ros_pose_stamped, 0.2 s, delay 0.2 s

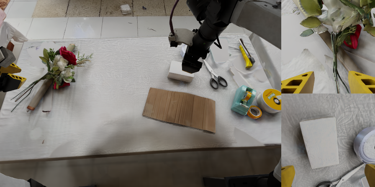R 431 -136 104, 15 6 -99, 92 -38 12, 88. L 386 455 92, 40 -53 -74, -83 -56 -5, 42. Camera 71 76 556, 44 -5 -90, -6 -100 3
right_pose: {position: {x: 0.4315, y: -0.1362, z: 0.1038}, orientation: {x: 0.828, y: 0.555, z: 0.079, w: 0.018}}
right_gripper: {position: 0.0881}
left_pose: {position: {x: 0.3857, y: 0.4551, z: 0.0924}, orientation: {x: 0.820, y: -0.446, z: 0.327, w: 0.147}}
left_gripper: {position: 0.0419}

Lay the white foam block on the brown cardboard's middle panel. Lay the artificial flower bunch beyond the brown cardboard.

right_pose: {position: {x: 0.4323, y: -0.1268, z: 0.0932}, orientation: {x: 0.808, y: 0.587, z: 0.052, w: 0.014}}
right_gripper: {position: 0.0875}
left_pose: {position: {x: 0.3846, y: 0.4460, z: 0.0918}, orientation: {x: 0.815, y: -0.437, z: 0.336, w: 0.179}}
left_gripper: {position: 0.0420}
